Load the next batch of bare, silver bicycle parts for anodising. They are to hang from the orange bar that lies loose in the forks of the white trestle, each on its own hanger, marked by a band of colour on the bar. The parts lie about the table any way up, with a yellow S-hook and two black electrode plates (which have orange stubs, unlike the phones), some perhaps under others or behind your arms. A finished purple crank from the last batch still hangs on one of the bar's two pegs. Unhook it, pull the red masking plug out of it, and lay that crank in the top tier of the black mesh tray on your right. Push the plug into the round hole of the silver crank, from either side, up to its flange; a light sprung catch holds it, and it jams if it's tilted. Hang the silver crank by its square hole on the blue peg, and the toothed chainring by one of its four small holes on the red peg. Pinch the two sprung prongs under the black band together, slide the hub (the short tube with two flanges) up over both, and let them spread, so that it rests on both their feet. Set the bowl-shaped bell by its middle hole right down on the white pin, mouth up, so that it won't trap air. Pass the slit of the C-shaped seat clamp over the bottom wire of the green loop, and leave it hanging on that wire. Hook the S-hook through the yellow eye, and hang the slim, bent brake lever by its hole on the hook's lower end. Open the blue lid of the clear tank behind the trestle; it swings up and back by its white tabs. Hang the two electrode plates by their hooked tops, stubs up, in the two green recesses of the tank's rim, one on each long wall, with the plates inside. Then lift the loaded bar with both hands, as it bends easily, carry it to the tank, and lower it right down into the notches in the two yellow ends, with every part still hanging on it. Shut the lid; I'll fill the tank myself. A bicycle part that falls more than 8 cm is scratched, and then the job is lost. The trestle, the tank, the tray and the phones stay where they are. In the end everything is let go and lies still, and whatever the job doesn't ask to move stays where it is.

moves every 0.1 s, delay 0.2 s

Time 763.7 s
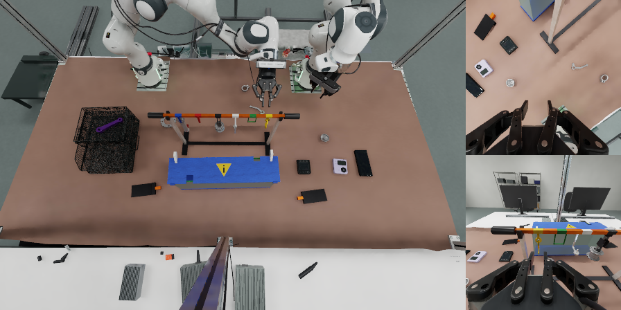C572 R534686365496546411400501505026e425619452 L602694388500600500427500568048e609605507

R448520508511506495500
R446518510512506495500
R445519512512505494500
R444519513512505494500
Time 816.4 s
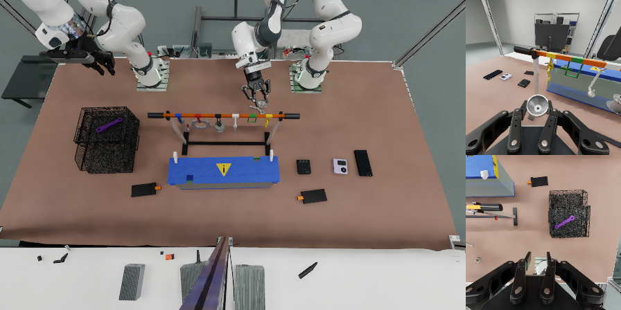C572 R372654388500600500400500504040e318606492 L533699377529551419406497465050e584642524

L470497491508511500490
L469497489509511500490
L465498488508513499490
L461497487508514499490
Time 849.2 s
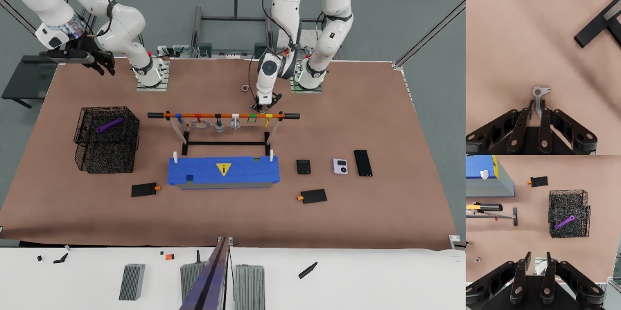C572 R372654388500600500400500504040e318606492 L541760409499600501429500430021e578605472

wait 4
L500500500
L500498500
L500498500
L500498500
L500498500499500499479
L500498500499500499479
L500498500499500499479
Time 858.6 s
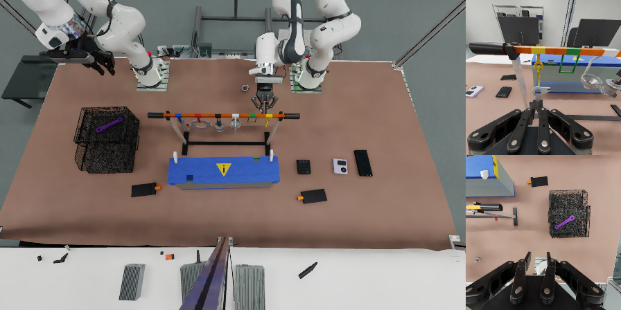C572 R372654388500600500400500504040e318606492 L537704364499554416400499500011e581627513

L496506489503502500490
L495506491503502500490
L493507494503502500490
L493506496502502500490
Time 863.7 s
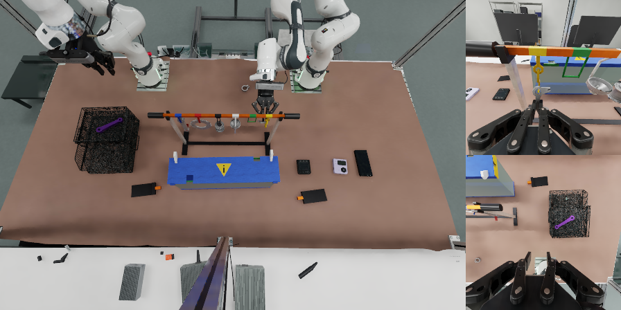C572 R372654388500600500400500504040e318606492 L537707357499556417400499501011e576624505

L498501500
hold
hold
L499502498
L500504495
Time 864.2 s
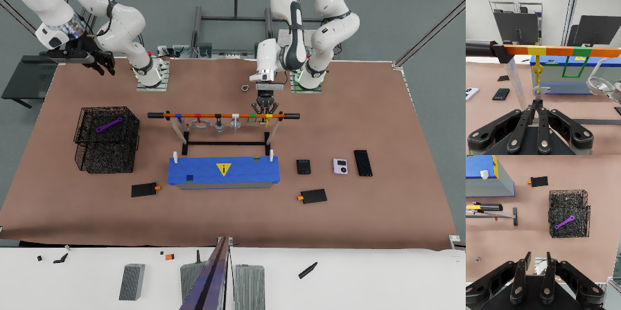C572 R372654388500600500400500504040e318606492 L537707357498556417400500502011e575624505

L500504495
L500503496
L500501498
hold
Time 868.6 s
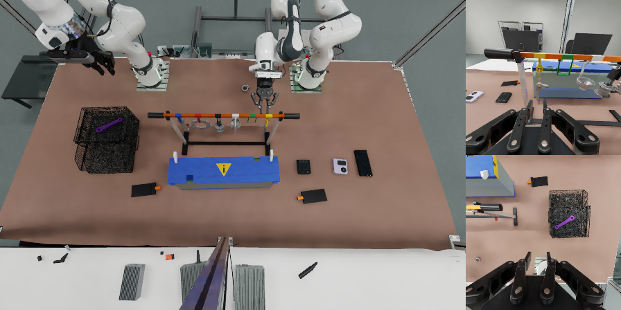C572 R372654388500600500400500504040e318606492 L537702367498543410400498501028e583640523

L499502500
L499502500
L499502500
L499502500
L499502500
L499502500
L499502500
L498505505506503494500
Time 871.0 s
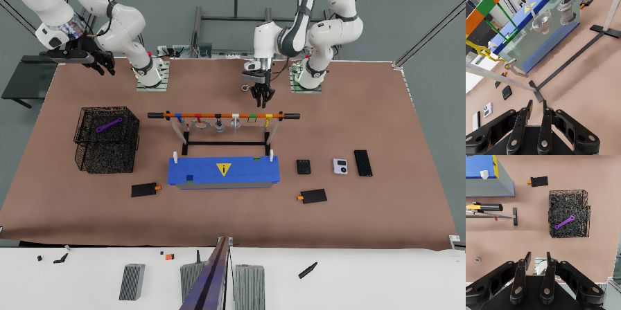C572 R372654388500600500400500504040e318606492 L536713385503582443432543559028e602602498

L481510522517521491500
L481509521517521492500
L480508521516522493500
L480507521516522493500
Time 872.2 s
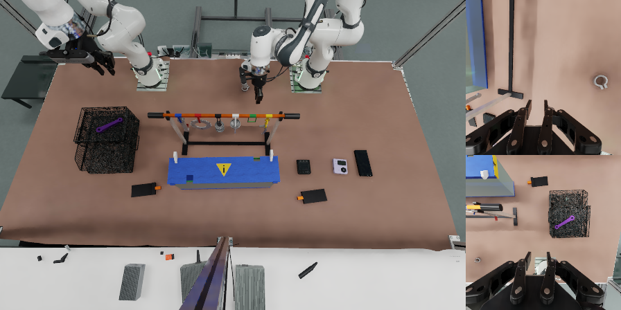C572 R372654388500600500400500504040e318606492 L533723400507598480501520598033e610591469

L477503521516522499522
L477503522516522500517
L476503522516522501505
L476502522516522501500
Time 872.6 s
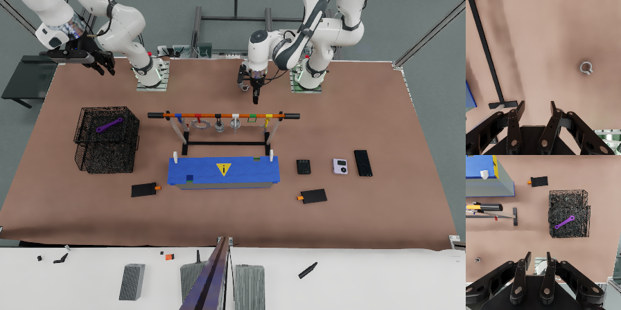C572 R372654388500600500400500504040e318606492 L532727405509599491526506596068e609590461

L476502522516522501500
L476502522517522502500
L475502522517521503500
L475502522517521503500
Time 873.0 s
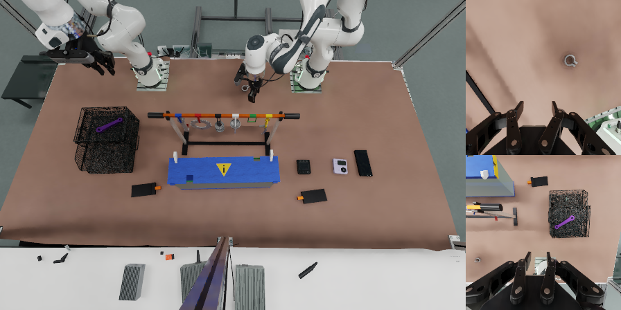C572 R372654388500600500400500504040e318606492 L531729410512599503549492587068e608591453

L475502521517521503500
L475501521517521504500
L475501520517522505500e492510466
L475501520516522505500e492511467
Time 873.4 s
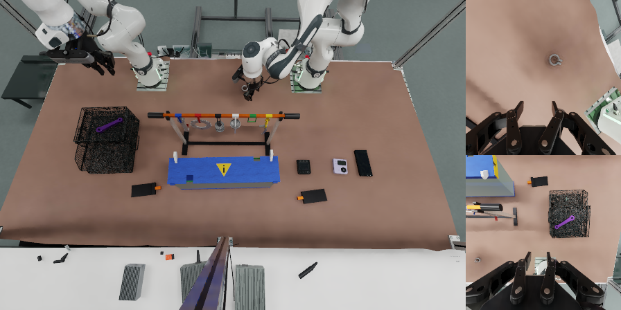C572 R372654388500600500400500504040e318606492 L530732416515598515568479570068e606592445

L476501520516522505500
L476501521516521505500
L476501520516521506500
L476501518516521506500
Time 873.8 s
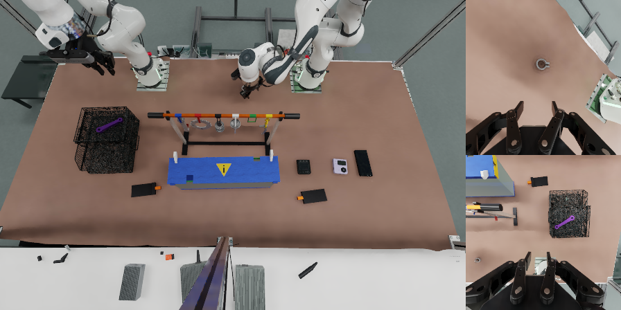C572 R372654388500600500400500504040e318606492 L529735422519595525583471548068e604595436

L476501517516521507500
L475501518517521507500
L474501518517521508500
L474501519517521508500
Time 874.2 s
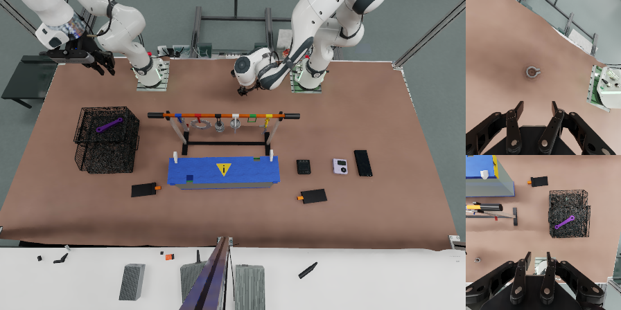C572 R372654388500600500400500504040e318606492 L528738427523591535592468523068e602599427

L473501519517521509500
L473500520518520509500
L473500520518519510500
L473499520518519510500
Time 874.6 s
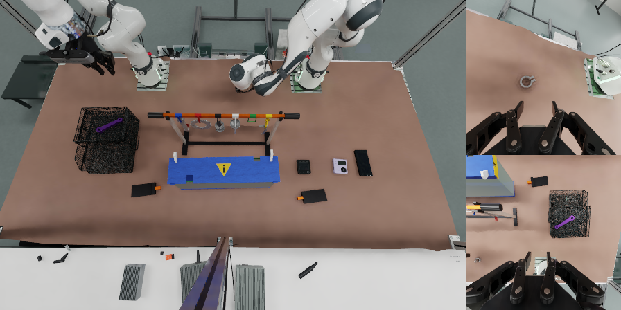C572 R372654388500600500400500504040e318606492 L527741433528585544595470496068e599606417

L473499519518518511500
L473498519518517511500
L474497517516514510500
L474495514514512509500
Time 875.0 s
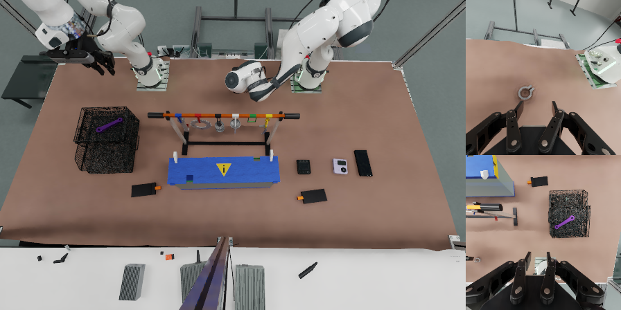C572 R372654388500600500400500504040e318606492 L526745439533579552594480471068e596614409

L476492509510507507500
L476490507508505507500
L477489506508505507500
L478489507508506508500
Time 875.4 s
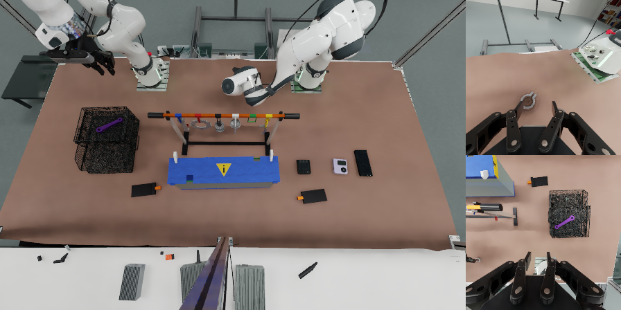C572 R372654388500600500400500504040e318606492 L524747443536574557590488459068e594620404

L478489508508506508500
L477490508508505507500
L478488505506503506500
L478487502504501505500
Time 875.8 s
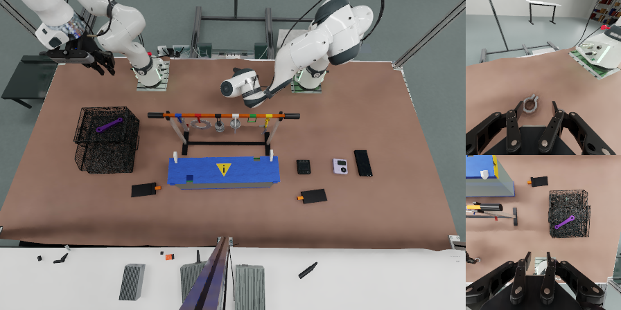C572 R372654388500600500400500504040e318606492 L524748445538571560587495451068e593624401

L479486500502499504500
L479485499501499504500
L480485499501498504500
L480485499501498504500
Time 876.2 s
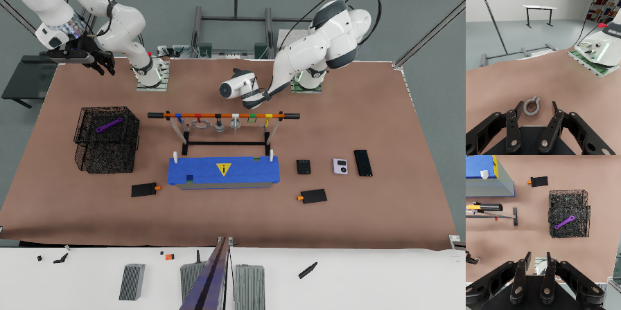C572 R372654388500600500400500504040e318606492 L523749445538570561586497450068e592626400

L484486500501498503500
L490490500
L496494501
L499498501
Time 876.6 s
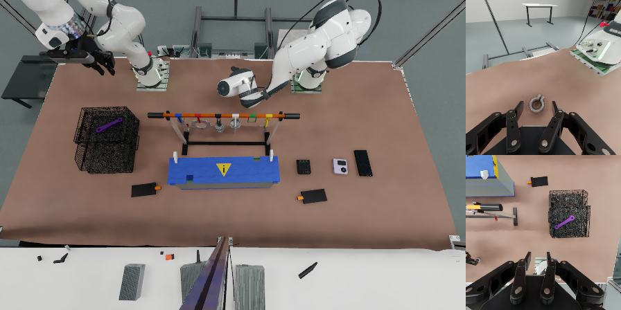C572 R372654388500600500400500504040e318606492 L519746445536571560586500449068e592626400

L501500502
L501501503
L500500503
L500499503
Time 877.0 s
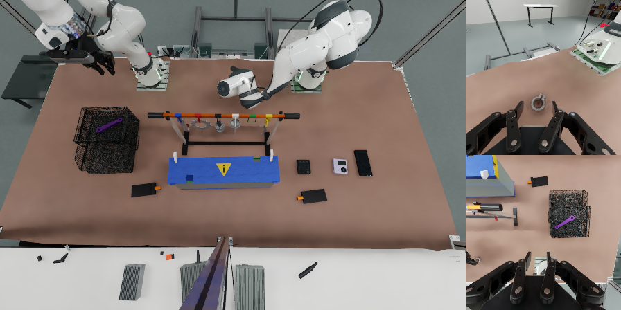C572 R372654388500600500400500504040e318606492 L519745445535570562587501450068e593626400

L500499502
hold
hold
hold
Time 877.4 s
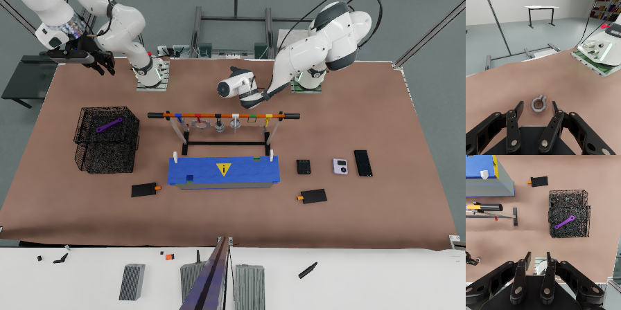C572 R372654388500600500400500504040e318606492 L518745445535570562587500451068e593627399

hold
L502510502
L502519504499499500500
L503526506499498500500
L502529507
L502529507
L501525505
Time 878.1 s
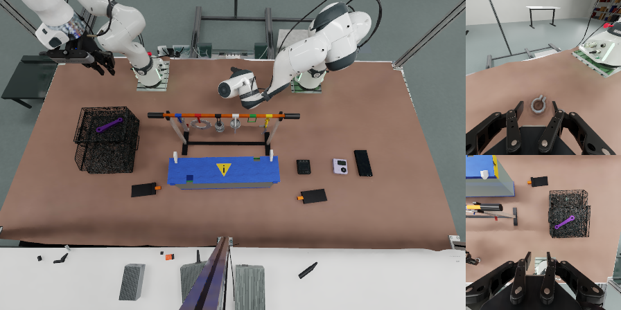C572 R372654388500600500400500504040e318606492 L519748447534570563588500453068e592628399

L500521503
L500519501
L501519500
L501519500497501501500
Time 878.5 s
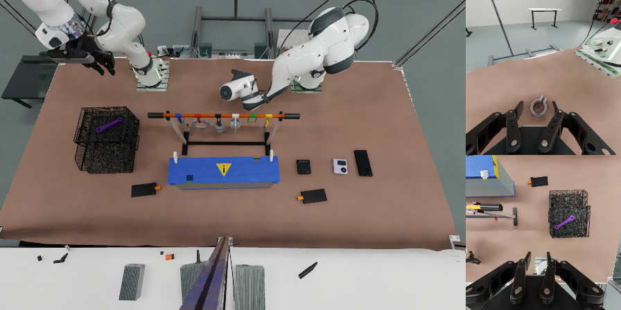C572 R372654388500600500400500504040e318606492 L520752449533568565589501454068e591630398

L502520501497501501500
L502519500497501501500
L502517499497502501500
L501514498497502501500
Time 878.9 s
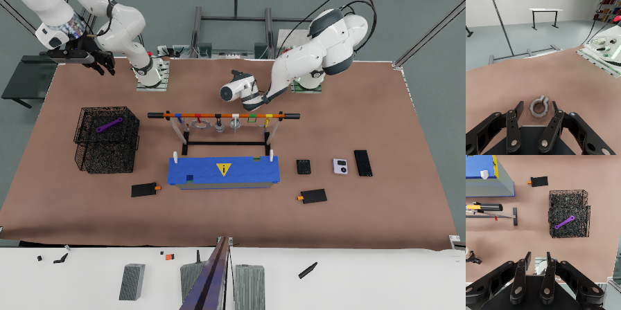C572 R372654388500600500400500504040e318606492 L520754450533568566589501455068e591631397

L501513497497502501500
L500512497497502501500
L500512496496502501500
L500510498497502501500
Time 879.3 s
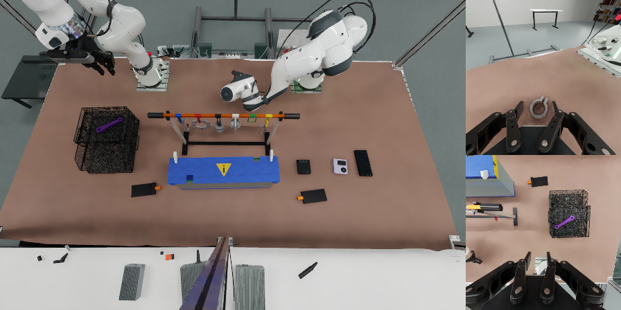C572 R372654388500600500400500504040e318606492 L520756450533568565589501455068e590632397

L500507499
L500503500
hold
hold
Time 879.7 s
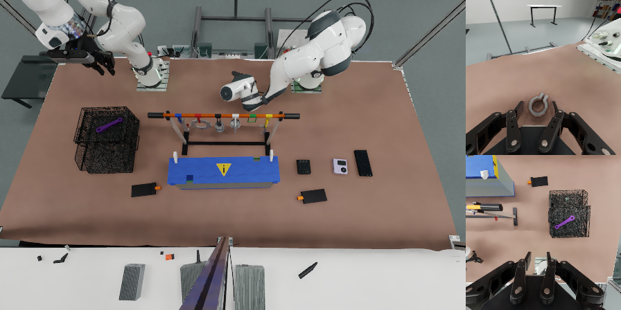C572 R372654388500600500400500504040e318606492 L520758450533570563588500453068e590632397

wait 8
L500501499
L501503500
L501503500
L501502501
L500502501
L500501502
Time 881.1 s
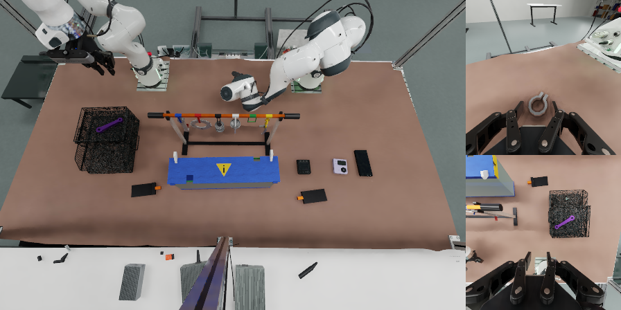C572 R372654388500600500400500504040e318606492 L520759449533570563588500453068e589633397

L500501502
L500501502
L500501502
L500501502
L500501502
L500501502
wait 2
L500500501500500500460
L500500500500500500460
L500500500500500500460
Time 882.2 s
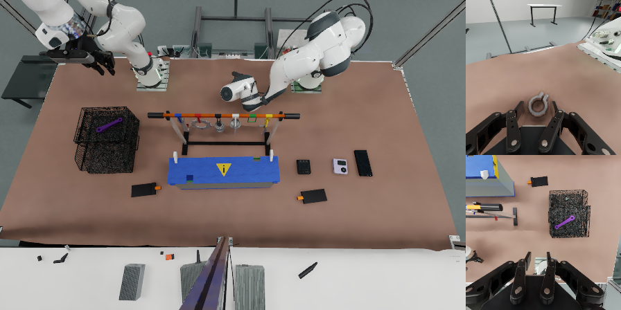C572 R372654388500600500400500504040e318606492 L520759450533570563588500453067e589633397

L500500500500500500460
L501501499500500500460
L501501499500500500460
L501501499500500500460
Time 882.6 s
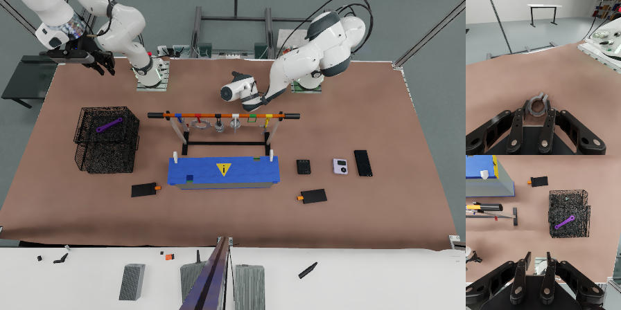C572 R372654388500600500400500504040e318606492 L520759450533570563588500453042e589633397

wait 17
L501494499
L501487499
L501471499
L501456499
L502457498
L506465497
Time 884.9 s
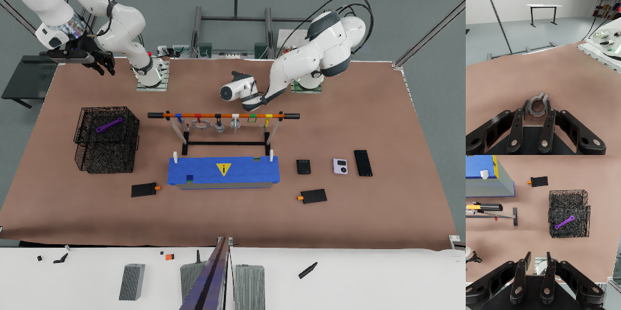C572 R372654388500600500400500504040e318606492 L519756450532570564588502453042e590632397

L509476498
L510483500
L509485502
L508485501
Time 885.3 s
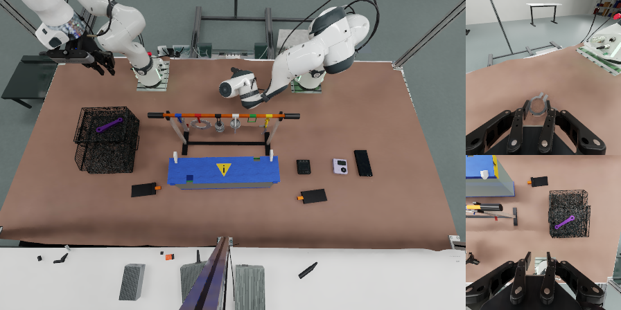C572 R372654388500600500400500504040e318606492 L518751449532571563588502453042e592629398

L507486499
L505489498
L503493498
L501497500
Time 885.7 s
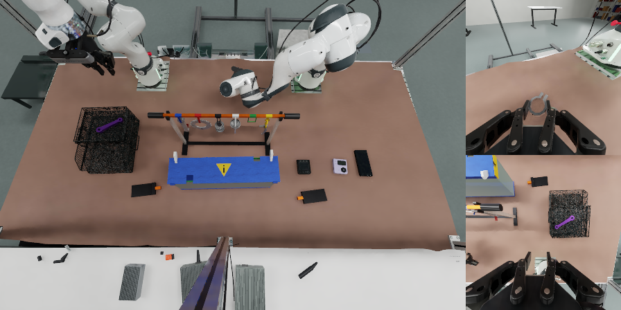C572 R372654388500600500400500504040e318606492 L520748450533570564589500454042e593627399

hold
L499502501
L498502501
L498502500
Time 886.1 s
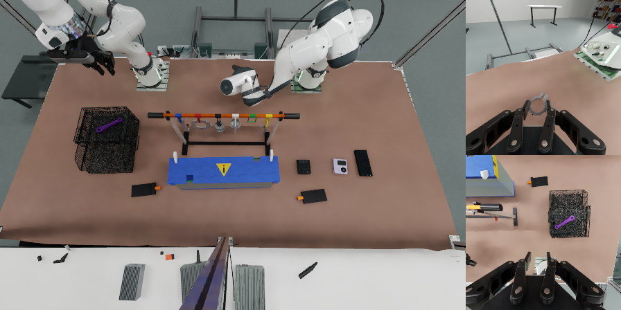C572 R372654388500600500400500504040e318606492 L521747449534570562588499453042e594625400

L497502500
L497502500
L497502500
L497502500
L497502500
L498498495496497495490
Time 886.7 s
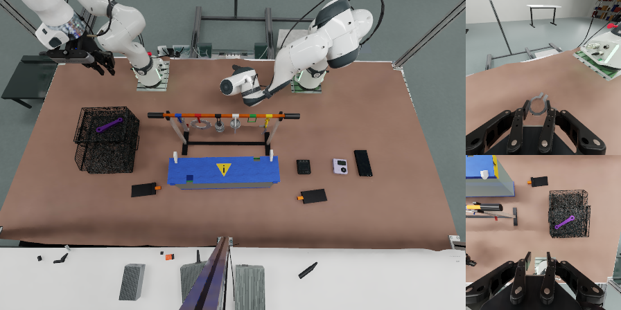C572 R372654388500600500400500504040e318606492 L521747450534570562588500453042e593625400

L498495489490494489490
L499491483485492484490
L500487479482492480490
L501485476478493479490
L501484474476493479490
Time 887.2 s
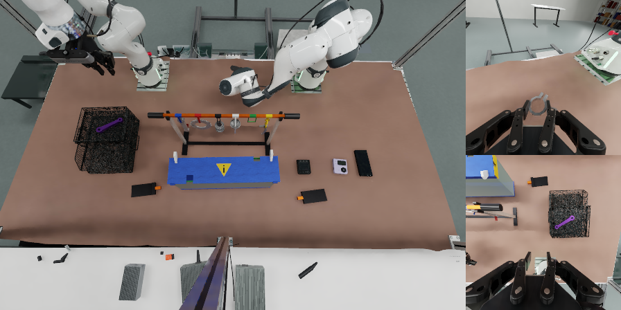C572 R372654388500600500400500504040e318606492 L521746447537570561591488459042e592624402

L501483473474494480490
L502483472473494481490
L503484470472494482490
L504484469472493482490
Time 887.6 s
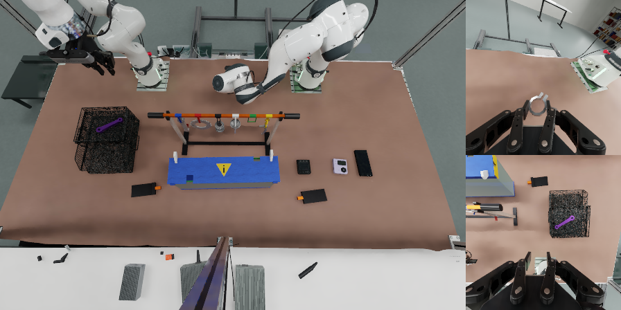C572 R372654388500600500400500504040e318606492 L521742443546572552589464471042e587622407

L504484469471493483490
L503484469471493484490
L502484469471493485490
L502483470471493485490
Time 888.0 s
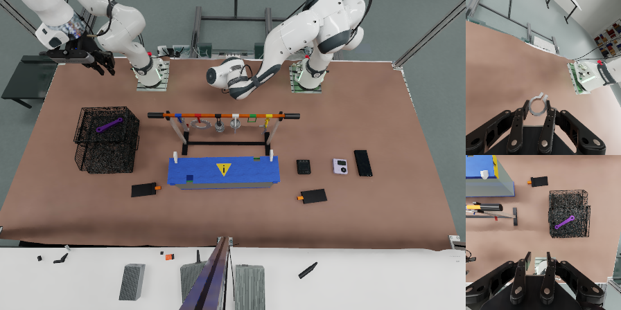C572 R372654388500600500400500504040e318606492 L521738437554574540583446487042e583619413

L502482470470492486490
L501482470470492487490
L501482470469493488490
L501481469469493489490
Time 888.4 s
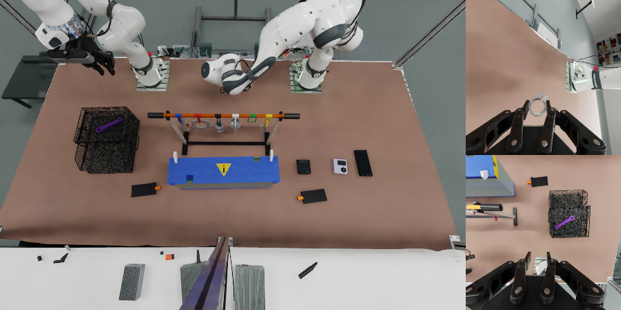C572 R372654388500600500400500504040e318606492 L522735431562574528575434508042e579618418

L501480470468493490490
L500480470468493490490
L500479470468493491490
L500479470468493492490
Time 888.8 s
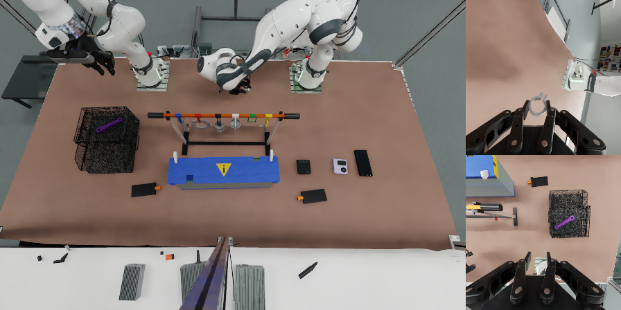C572 R372654388500600500400500504040e318606492 L523731425568572515566432530042e576618422

L499479470468494493490
L499478470467494494490
L499477471467494495490
L499477471467494495490
